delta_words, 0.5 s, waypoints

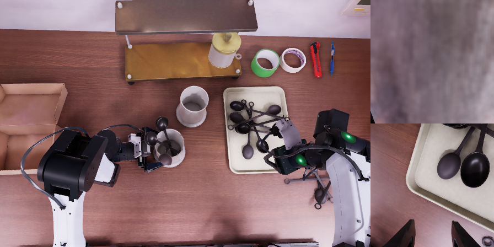R 286 730 124, -34 93 11, 88 28 37, 34. L -15 813 163, 100 5 9, 9 0 -100, 84. Camera 864, 5 96 29, 100 -5 0

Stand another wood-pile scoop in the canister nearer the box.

R right 135 down 18 near 15 tipnear 17 cw 29 tipright 8 close 1 L right 0 close 14
